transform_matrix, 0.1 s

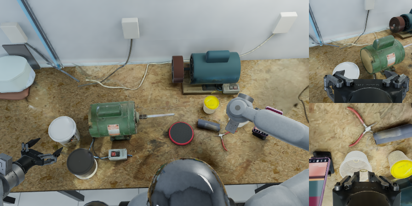R 476 -336 114, 37 -23 -90, 53 85 0, 21. L 303 456 280, 74 -30 -60, -39 -92 -1, 102. Camera -41 46 1210, 48 0 -88, -3 -100 -2
right matrix: -0.759 0.535 0.373 0.476 0.481 0.845 -0.233 -0.336 -0.440 0.003 -0.898 0.114; gripper: 0.021
left matrix: 0.548 -0.390 0.740 0.303 -0.244 -0.921 -0.304 0.456 0.800 -0.014 -0.600 0.280; gripper: 0.102

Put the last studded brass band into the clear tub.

right matrix: -0.757 0.540 0.368 0.477 0.486 0.842 -0.235 -0.347 -0.437 0.001 -0.900 0.111; gripper: 0.019
